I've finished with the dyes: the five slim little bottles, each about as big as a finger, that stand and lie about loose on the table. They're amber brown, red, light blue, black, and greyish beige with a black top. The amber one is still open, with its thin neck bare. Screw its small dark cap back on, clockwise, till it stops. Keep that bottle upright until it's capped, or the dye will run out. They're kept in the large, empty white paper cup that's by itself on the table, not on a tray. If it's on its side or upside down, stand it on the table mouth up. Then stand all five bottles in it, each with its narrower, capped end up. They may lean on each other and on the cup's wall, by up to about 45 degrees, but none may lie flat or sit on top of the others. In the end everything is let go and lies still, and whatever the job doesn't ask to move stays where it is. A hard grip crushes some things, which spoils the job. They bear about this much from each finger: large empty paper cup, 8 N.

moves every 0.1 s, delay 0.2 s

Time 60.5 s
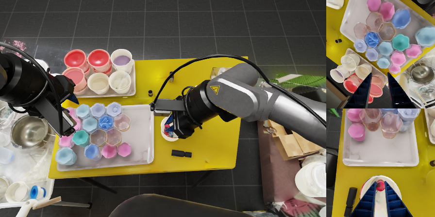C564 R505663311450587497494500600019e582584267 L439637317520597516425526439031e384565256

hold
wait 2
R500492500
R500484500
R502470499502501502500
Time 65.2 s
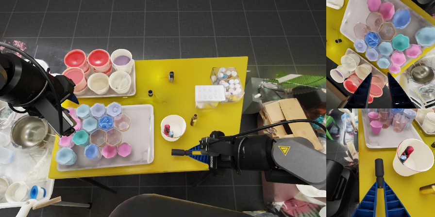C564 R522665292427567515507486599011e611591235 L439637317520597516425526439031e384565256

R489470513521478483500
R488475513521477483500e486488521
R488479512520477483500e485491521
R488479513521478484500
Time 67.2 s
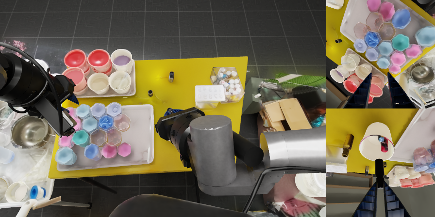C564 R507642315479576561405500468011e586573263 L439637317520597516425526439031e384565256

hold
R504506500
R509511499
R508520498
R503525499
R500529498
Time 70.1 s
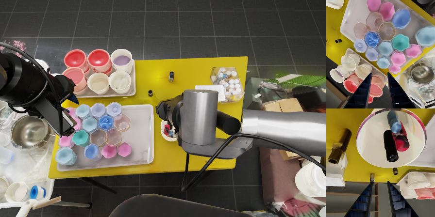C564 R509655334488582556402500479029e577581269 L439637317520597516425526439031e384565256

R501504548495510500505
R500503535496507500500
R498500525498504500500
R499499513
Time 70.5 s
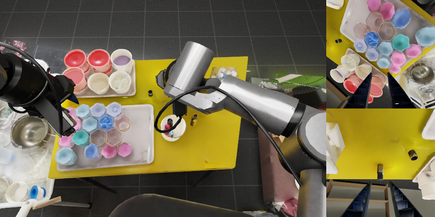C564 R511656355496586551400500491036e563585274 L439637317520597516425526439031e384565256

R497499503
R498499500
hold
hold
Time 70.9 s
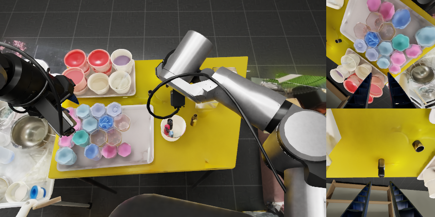C564 R511656359497587550400501493036e556587275 L439637317520597516425526439031e384565256

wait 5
R499506503
R498512506
R499519506
R500522506
R501520505499501500494
R502517504499501500494
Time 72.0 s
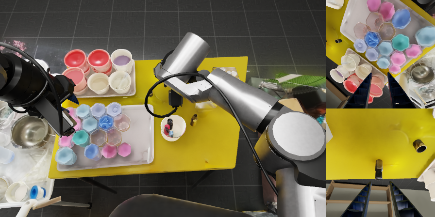C564 R509660362496586550400500493036e553589275 L439637317520597516425526439031e384565256

R502510502499501500487
R501506500500500500487
R501503500500500499487
R502502499500500499488
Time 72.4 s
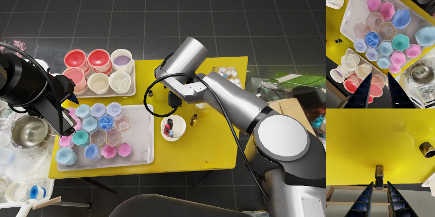C564 R509665364496587550400499494024e550592275 L439637317520597516425526439031e384565256

R502502499500500500490
R502501499500500500492
R502501500500500500494
R501501500500500499495
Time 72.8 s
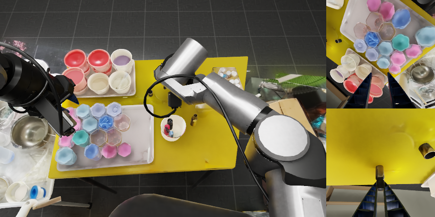C564 R509666364496586550400500493010e550593275 L439637317520597516425526439031e384565256

R501501500500500499495
R500501500499500500504
hold
hold
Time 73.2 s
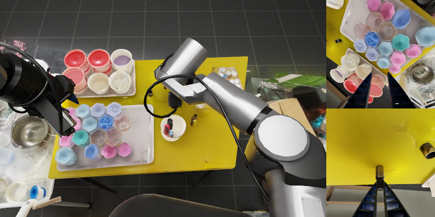C564 R509666364497586550400500493010e550593275 L439637317520597516425526439031e384565256

R500492499
R500484499
R500468495501499500500
R499457489501498501500
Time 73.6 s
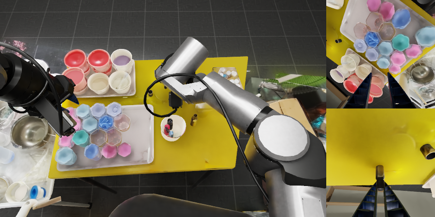C564 R510665363497587549400500494010e551591275 L439637317520597516425526439031e384565256

R500455475501495501500
R500458463501493501500
R502469453501491500500
R501477447501491500500
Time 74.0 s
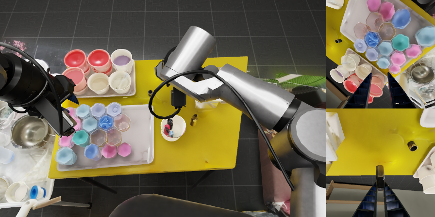C564 R511650355495587549400500490010e561583274 L439637317520597516425526439031e384565256

R502486444501490500500e539492485
R502489444501490500500e536494484
R502499448500491501500
R502504454500492501500
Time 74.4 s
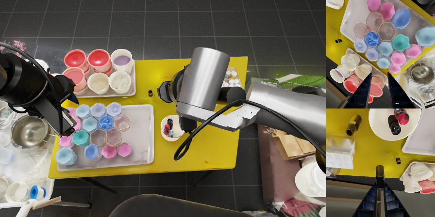C564 R511643333490587549402501478010e577576268 L439637317520597516425526439031e384565256

R501507467500494500500
R500507479500496500500
R500504490
R500501497
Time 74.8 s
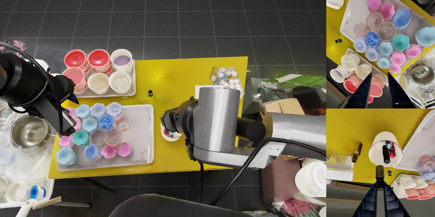C564 R512645316485587548405500469010e586576264 L439637317520597516425526439031e384565256

hold
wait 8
R502507502
R505514503
R505523501
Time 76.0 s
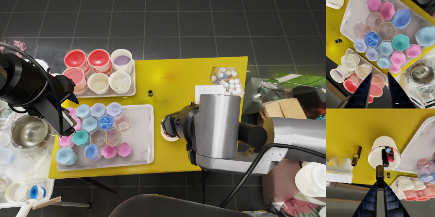C564 R512646315484587547405500468010e587577263 L439637317520597516425526439031e384565256

R503526500
R500528498
R500528498
R498525497
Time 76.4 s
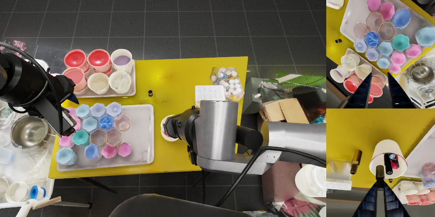C564 R513653316484586548405500468010e587581263 L439637317520597516425526439031e384565256

R497521498
R497516498
R498514499
R498509499499500500514
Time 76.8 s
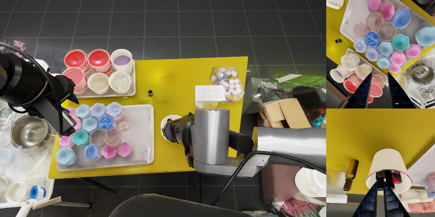C564 R512662316484586548405500468010e586586264 L439637317520597516425526439031e384565256

R499505498499500500511
R500502499500500500507
R500502499
R500502498
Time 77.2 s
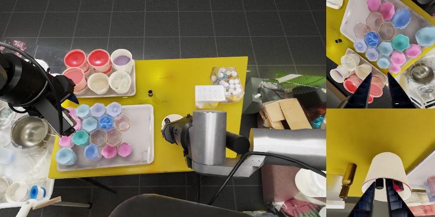C564 R512664316484587547405500468020e585588265 L439637317520597516425526439031e384565256

R500502498
R500502498
R500502499
hold
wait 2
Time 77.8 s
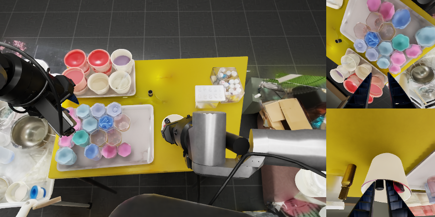C564 R512665315484587547405500468020e585588265 L439637317520597516425526439031e384565256

hold
R500490500
R500480500
R498466505499503502500
R497460507497507505500
R494467514493517511500
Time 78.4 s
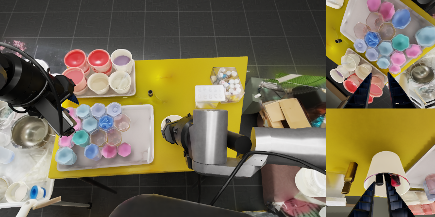C564 R512661314484588546405499469020e585586265 L439637317520597516425526439031e384565256

R492479517488524515500
R490488518486526516500
R490491518487527516500
R491496516486527517506
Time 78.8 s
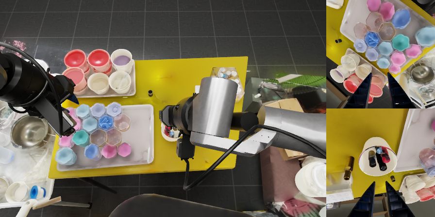C564 R510651319481591538402481497020e584582265 L439637317520597516425526439031e384565256

R491498516486526517506
R491499517486527517505
R490499516486527517500
R490500516485526517500
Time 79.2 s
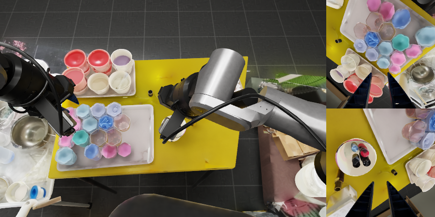C564 R507650325472592528416462540026e581585267 L439637317520597516425526439031e384565256

R490500516485526517500
R491501516486527517505
R491502516486527517505
R491504516486526517500
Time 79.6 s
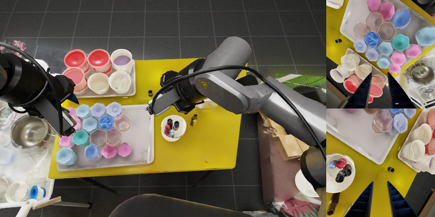C564 R503651331459589522450458576028e578590269 L439637317520597516425526439031e384565256

R490505516486526517500e493521500
R491508516485527517500e493523499
R490511516485526517500
R491517516485526517505
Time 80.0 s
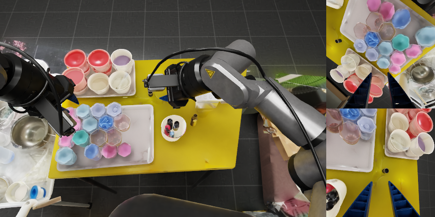C564 R499653338447582523493469595031e576597269 L439637317520597516425526439031e384565256

R491522515486526516505
R494521512488521513500
R496517509491516510500
R498507506496509506500
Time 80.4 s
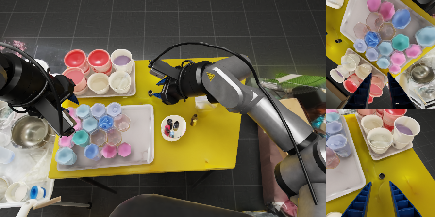C564 R496660344438573528534492594036e573605268 L439637317520597516425526439031e384565256

R499501502
R499497502
R499497502
R500497502
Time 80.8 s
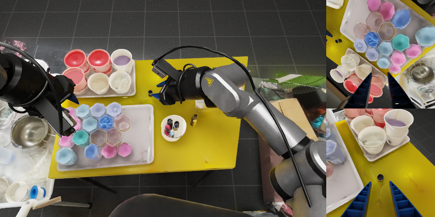C564 R495664345437571531544500590036e573608267 L439637317520597516425526439031e384565256

R500497502
R500498501
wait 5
R497506501
R494511502
R491517502
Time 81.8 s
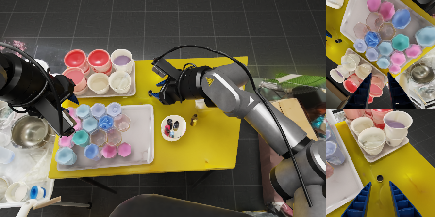C564 R495664346436570532544500590036e572608267 L439637317520597516425526439031e384565256

R490520502
R491519502499500499494
R493515501499500499494
R496509501500500500487
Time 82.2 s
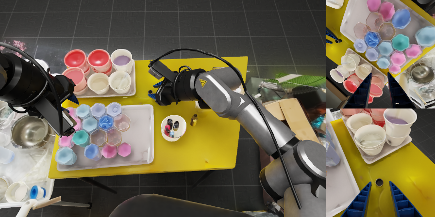C564 R492669347436570532544500590035e568611268 L439637317520597516425526439031e384565256

R498504500500499500487
R500503499499500500487
R499501499499500500490
R499501499500500500494
